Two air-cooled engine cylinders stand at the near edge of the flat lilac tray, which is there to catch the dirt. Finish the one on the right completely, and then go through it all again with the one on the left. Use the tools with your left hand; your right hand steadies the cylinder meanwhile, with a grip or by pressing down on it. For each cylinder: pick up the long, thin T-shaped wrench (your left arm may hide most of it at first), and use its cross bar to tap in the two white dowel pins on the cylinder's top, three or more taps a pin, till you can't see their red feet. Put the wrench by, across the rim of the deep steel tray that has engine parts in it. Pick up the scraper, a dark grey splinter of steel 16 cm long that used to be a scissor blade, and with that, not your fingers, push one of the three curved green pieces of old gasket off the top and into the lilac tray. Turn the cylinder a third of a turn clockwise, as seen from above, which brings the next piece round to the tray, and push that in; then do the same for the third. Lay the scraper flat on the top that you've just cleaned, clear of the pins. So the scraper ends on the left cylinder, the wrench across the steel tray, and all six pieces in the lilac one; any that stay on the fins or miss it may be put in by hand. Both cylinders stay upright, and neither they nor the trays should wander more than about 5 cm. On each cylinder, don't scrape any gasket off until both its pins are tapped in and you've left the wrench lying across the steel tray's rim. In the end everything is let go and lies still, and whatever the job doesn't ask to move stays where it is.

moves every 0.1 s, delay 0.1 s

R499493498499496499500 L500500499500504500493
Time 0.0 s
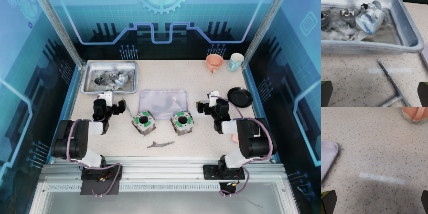C560 R567727390484547587598496520093 L430727388512545589599488493093

R497487496498492497500 L499500498500507501493
R494474493497484495500 L499500497500514502485
R492461493497478494500 L500500495500520503488
R489456493497474493500 L503500494500524503482
R486460488494471492500 L507498495501528503488
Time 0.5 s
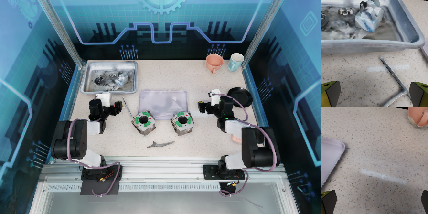C560 R567717389475549584594492533093 L427728387520546586598489483070

R484474482491469492500 L509495497502528503485
R484482478489469492500 L509493498503528503490
R484488476489468492500 L510494497503527502487
R483489476490468492500 L509496496502527502492
R484492476491468493500 L508498495501526502489
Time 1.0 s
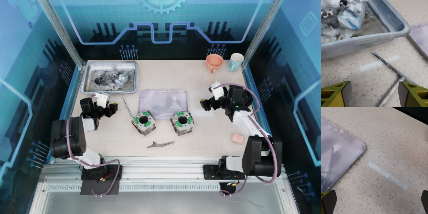C560 R564708387458558570579486559093 L426728386539546580591492460050

R485497476491469493500 L507498494501526502492
R486502475490469493500 L507500492501526501491
R486501475490469494500 L507502491501526500495
R487500475490469494500 L507504489500526500494
R488500474490470495500 L507504489500525500500
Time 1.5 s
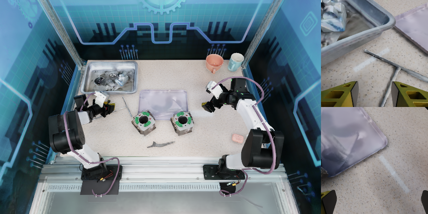C560 R560706383445570545549483585093 L424730387557549566577496436035

R488501473490470495500 L507504488500525499500
R487502472490470495500 L506505487500525498500
R486501472490470496500 L506506485500524498500
R487501470489470496500 L506505484500524497500
R485501470488470495500 L507503484499521496500
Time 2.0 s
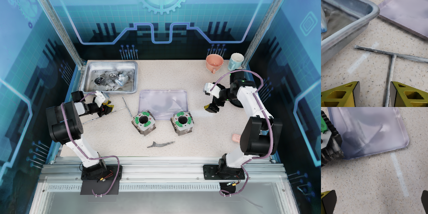C560 R559706379442579523518485597093 L423733387570552550558500419034

R485502469488470495500 L507501485499518495500
R486504467488470493500 L508497485499512494500
R487506466487471493500 L508494487499508494500
R485511465487472492500 L507492491498505493500
R483515465487472492500 L505492494498503493500
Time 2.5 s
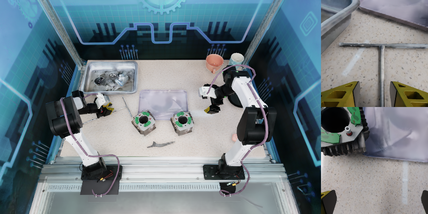C560 R554708375446584501487491599093 L424736384575553540546501411034

R483517468488480495500 L504491496498502493500
R486516473490488497500 L504492496498501493500
R489513478491494499500 L504493497498501493500
R491514479491496499500 L503496497498500495500
R491511485493497500500 L502498498499500497500
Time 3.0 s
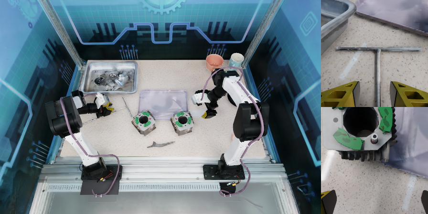C560 R548715369453587485467499594093 L425734384578550537544499410034

R492510487494498500500 L501499498
R492510488494499500500
R492511487494499500500
R492510487494500500500
R492509488494501500500
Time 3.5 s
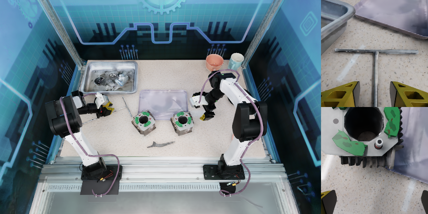C560 R546718368453587484465498594093 L425734383579549537544497410034

R494506489494501500500
R495503489494501500500
R496502489494501500500
R497502488494501500500
R497501488493500500500
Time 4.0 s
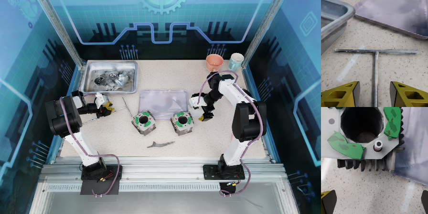C560 R545719368453587485465498594093 L425734383579549537544497410034

R497501488493500500500
R497500489494500500500
R498500489494500500500
R499500490494501500500
R500500492495500501500
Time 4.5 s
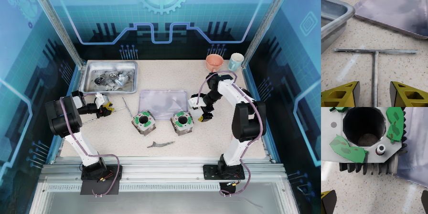C560 R544719367454587483465500594093 L425734383579549537544497410034

R500500495497500501500
R499500497
hold
hold
hold
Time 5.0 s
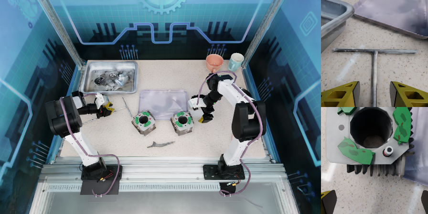C560 R544720365454586480466503594093 L425734383579549537544497410034

hold
hold
hold
hold
R499504500 L500504501
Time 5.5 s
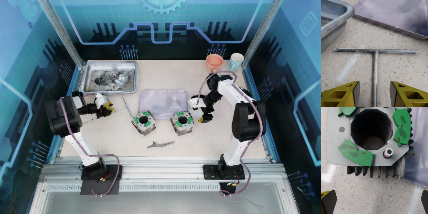C560 R544719364453586480466503594093 L425734383579549537544497410034

R498508500 L500509501
R496513500 L500517501
R493516503 L500523500
R493513506504500500500 L500522500
R491512509505501500500 L500522500
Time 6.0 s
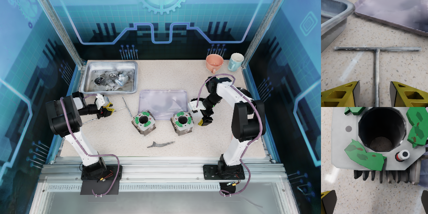C560 R543724361454585476465507593093 L425737383579549538544499410034

R490511510505501500500 L500520501
R491509510505501500500 L500518500
R492508510505501501500 L501517499
R493508510505501501500 L501515499
R492508509505501501500 L501515499497500499500
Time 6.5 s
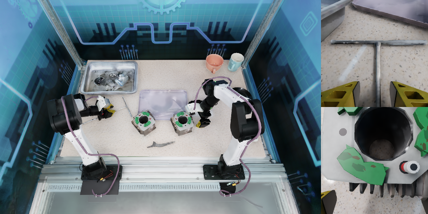C560 R541727360454585476465507593093 L425740384578549539544501410034

R492507509505501500500 L501515498497500499500
R491507509504501500500 L501515498497500499500
R492508509504502500500 L501515498497500499500
R494506510504502501500 L501514498497500499500
R495504510504502501500 L501512497497500499500
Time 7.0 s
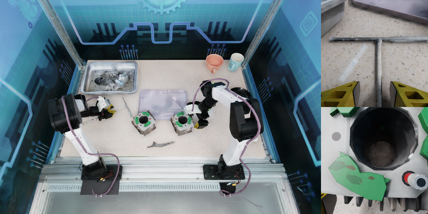C560 R539730360454585476465507593093 L425743384578549539544501410034

R496502511505501501500 L502510497497500499500
R496501510505501501500 L501510497497500499500
R497501510505501500500 L501509498497500499500
R497501509504501500500 L501509498497500499500
R497500508504501500500 L501508498497500499500
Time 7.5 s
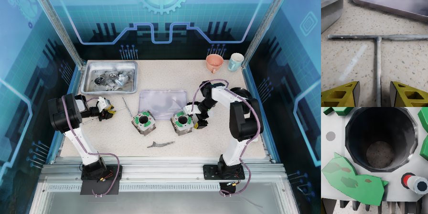C560 R539730361453586478465505594093 L425744384579549538544499410034

R498500506 L501505499
R499500504 L500503500
R500500502 L500503500
L500502500
L500502500
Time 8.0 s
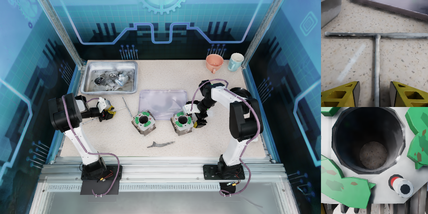C560 R538730363453586480466503594093 L425744383579548538544498410034

L500502500
L500502500
R501499499500500500460 L500502500499500501490
R501499499500500500460 L500502500499500501491
R501499500500499500472 L500502499498500501470
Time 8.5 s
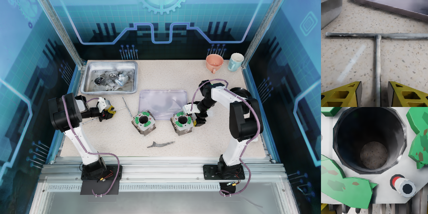C560 R538730362453586480466503594072 L425744384579548538544498410025

R501499501501499500475 L500502499498500501475
R501499501501500500474 L500501499499500501491
R501499501501500500474 L499501499499500501494
L499501499499499501493
L499501499499500501493
L498498497
L497495494
L494489484
L490483475
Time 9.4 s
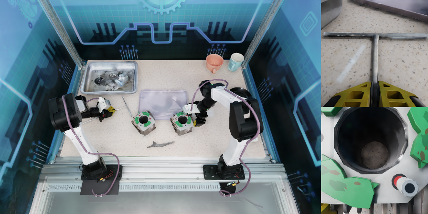C560 R538730362453586480466503594073 L425744384579548538544498410007

L488472467
L490461463
L496461471
L504451480503502498493
L508445487504502497493
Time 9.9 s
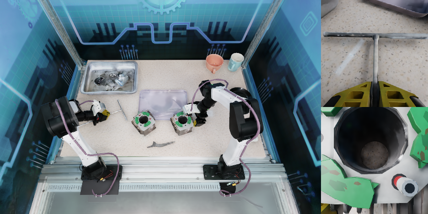C560 R538730362453586480466503594073 L419739374577552536545495411007

L509436490505501497493
L506444495506501497493
L506442497506501497493
L507441496505501497493
L508434494505500497493
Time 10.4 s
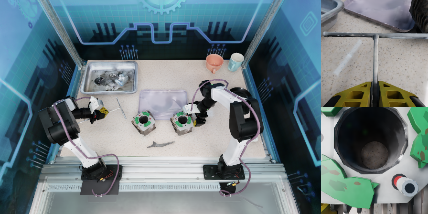C560 R538730362453586480466503594073 L420726371577553535545493411007

L508442495506500497493
L519446491505501498493
L529451487503501498493
L536449485503501499493
L544455483503501499493
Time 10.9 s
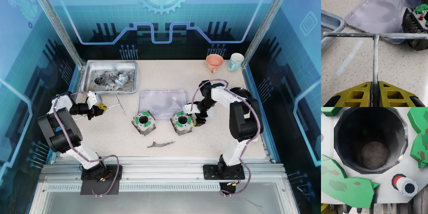C560 R538730362453586480466503594073 L425711370576555535543498410007

L547467481501500499493
L549478481499500500493
L533483490
L531481494504498500493
L533481494505498501493
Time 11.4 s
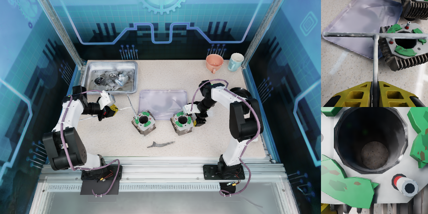C560 R538730362453586480466503594073 L440707363575559529540493409007

L541480491506500502493
L533478494507500500493
L531479497507498500493
L533480497506498500493
L542479493507500501493
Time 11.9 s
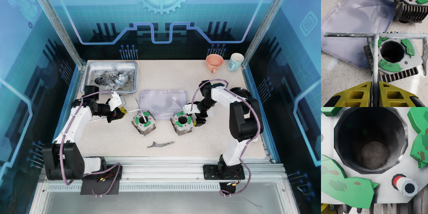C560 R538730362453586480466503594073 L453706358571566525540492409007

L532478496508500499493
L530477498509498499493
L532478498508498499493
L542476494509499499493
L533474497509499497493
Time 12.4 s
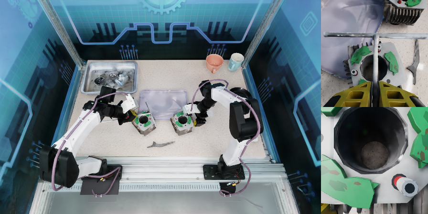C560 R538730362453586480466503594073 L468706352567572520536492407007

L531471501510498497493
L534469502510498496493
L544466500511499497493
L538464504511500494493
L537467506511498494493
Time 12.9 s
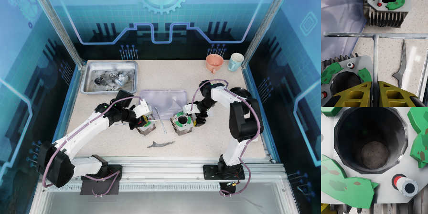C560 R538730362453586480466503594073 L480706345562577516534493406007

L537470505510497493493
L541471502510498493493
L537469503510499492493
L530471511511498490493
L527473515511498489493
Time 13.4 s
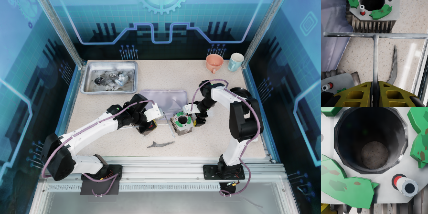C560 R538730362453586480466503594073 L488708342557580517535494407007

L525474515511499489493
L524475514510499488493
L523474514510500488493
L523474514510500488493
L522476512510501488493
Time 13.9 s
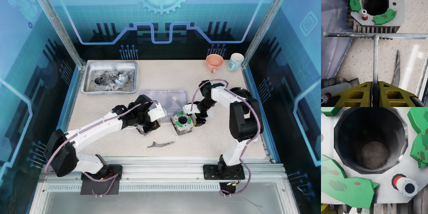C560 R538730362453586480466503594073 L491710344557580519537495407007

L522476511510501488493
L521476511510501488493
L519477510509501489493
L517477509509501489493
L515476508509501490493
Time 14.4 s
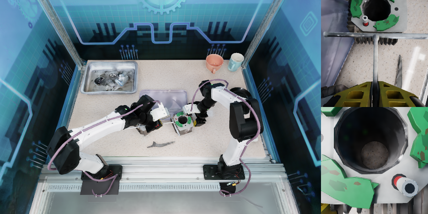C560 R538730362453586480466503594073 L494711345557580520537496407007

L514475507509501490493
L513475506508501490493
L513475506508501490493
L512476506507501490493
L510478505506501491493
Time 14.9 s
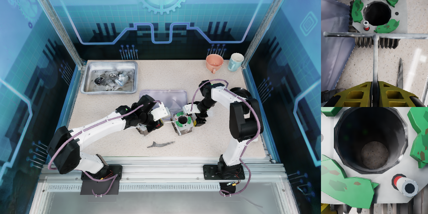C560 R538730362453586480466503594073 L495710346559578521537497407007

L507481504505501493493
L505486502504501495493
L503492500502501497493
L502497499
hold
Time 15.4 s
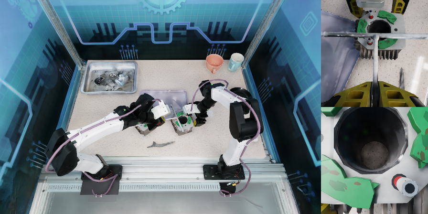C560 R538730362453586480466503594073 L498705348564572526537500407007

hold
hold
L503503497498501500493
L506505497497500499493
L505520497497500499493
L504535499
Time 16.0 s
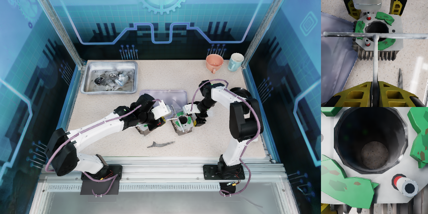C560 R538730362453586480466503594073 L499705347566571525536499407007

L501536500497499501493
L501527501497499502493
L503514503
L501498501
L500483500497500502493
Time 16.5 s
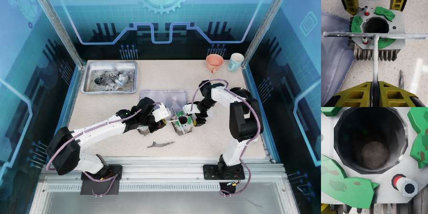C560 R538730362453586480466503594073 L499711347567570525536499407007

L500484500497500503493
L500487500498500502493
L496514498497499503493
L494536496496499504493
L495539496496499504493
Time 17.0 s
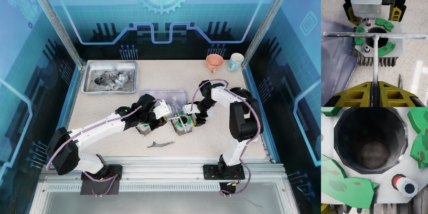C560 R538730362453586480466503594073 L500707348567570525536499407007

L497530498497500503493
L501515502
L500497501
L499481500498500503493
L499482500498500503493
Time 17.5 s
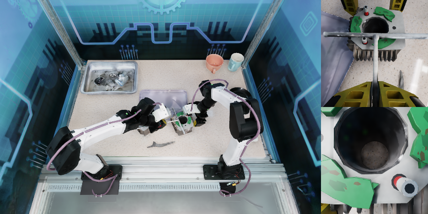C560 R538730362453586480466503594073 L500711347567570525536498407007

L499486500498499502493
L496513498497499503493
L494534496496499504493
L495540497497500504493
L496533498497500503493
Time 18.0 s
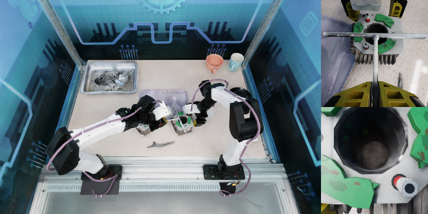C560 R538730362453586480466503594073 L499711347566571524536498407007

L501518502
L500496501
L499478501498500503493
L499478500498500503493
L499483500
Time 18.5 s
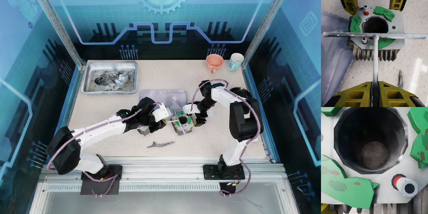C560 R538730362453586480466503594073 L501707348567570525536498407007

L495513497498499503493
L493535496496499505493
L494546496497500504493
L497536499498499503493
L501522502
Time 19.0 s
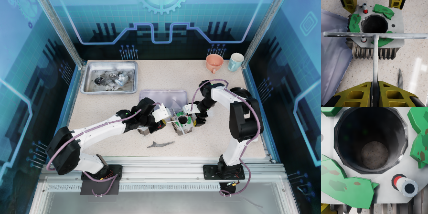C560 R538730362453586480466503594073 L499712346566571524536498407007

L500496502498499503493
L498475501497499504493
L506475514497499504493
L514482526498499503493
L514502528497499504493
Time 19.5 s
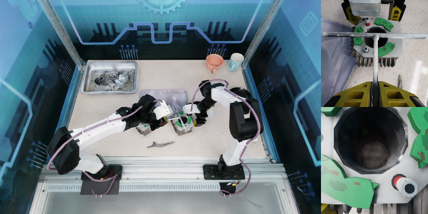C560 R538730362453586480466503594073 L504702350570567526536500407007

L513520531495499507493
R498500499 L516521537496499507493
R497500499 L519513537498500504493
R497500499 L511506526
R497500499 L502504513
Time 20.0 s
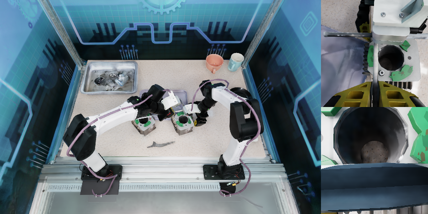C560 R539730363454587481467503594073 L511706361566571524537497407007

R497500499 L498506506499501503493
R497500499 L498508505499501503493
R497500499 L498523505499501503493
R498500499 L498538505499501503493
R498500499 L498537505499500503493
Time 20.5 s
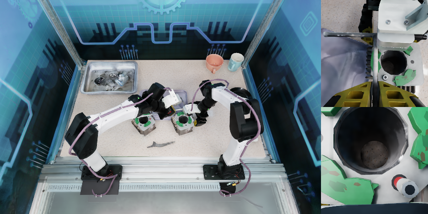C560 R539730363454587481466503594073 L511707362567570524536497407007

R498500499 L496531504499500503493
R498500499 L497518504
R498500499 L496500504
R498500499 L496485503499500503493
R498500499 L495486503499500503493
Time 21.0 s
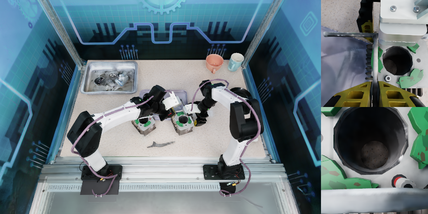C560 R539730363454587481466503594073 L511710362566571523536497407007

R498500499 L496488503
R498500499 L493514501499500503493
R498500499 L492534499498500504493
R498500499 L492537499498499503493
R498500499 L493531500498499503493
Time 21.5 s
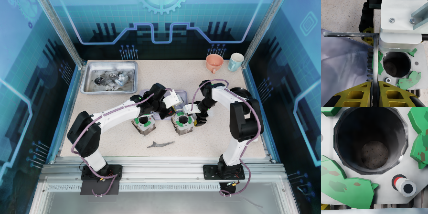C560 R539730363454587481466503594073 L511710362566571524536497407007

R498500499 L497519504
R498500499 L497499504
L496483503
L496483503499499503493
L496488503
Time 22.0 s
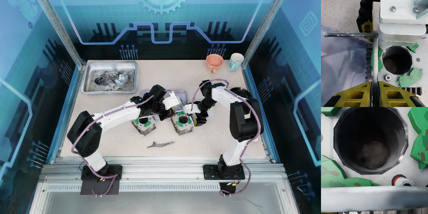C560 R539730363454587481466503594073 L512708363567570524536498407007

L493514500498499503493
L491534499498499504493
L492540499498499503493
L493533500498499503493
L497520504
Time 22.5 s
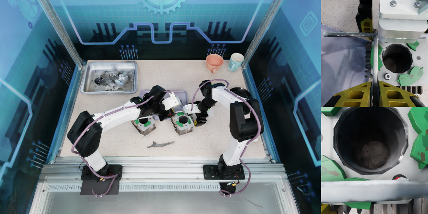C560 R539730363454587481466503594073 L511712362567571523536497407007

L497499504
L496480503499499503493
L496481503499499503493
L496486503
L492513500498499503493
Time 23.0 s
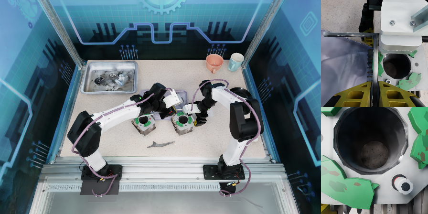C560 R539730363454587481466503594073 L513707363568570524536498407007

L491532498497499504493
L492542499498499503493
L493538500499499503493
L496525503
L496519504
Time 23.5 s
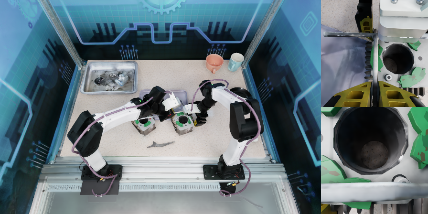C560 R539730363454587481466503594073 L511713362567570524536497407007

L496498503498499503493
L495477502498499503493
L495478503498499503493
R503501499 L495483503
R502501499 L492497499498499503493
